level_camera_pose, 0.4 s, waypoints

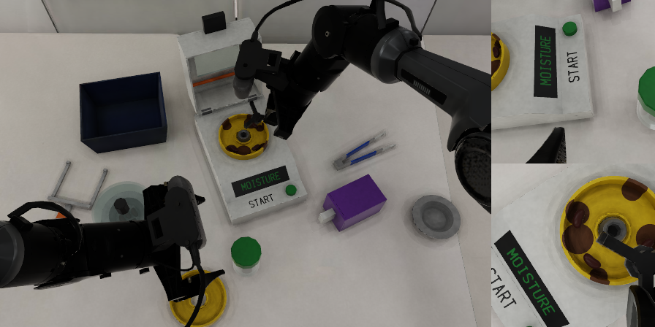R 40 594 414, -33 94 7, 21 0 98, 6. L -58 603 218, 63 70 33, 28 19 -94, 99. Camera 713, 0 87 49, 100 0 0
R510649354467594507521500598006 L485651305563570533528519406099

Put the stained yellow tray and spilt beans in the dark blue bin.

R535645354469594513540500592000 L489647320547576545556514418100
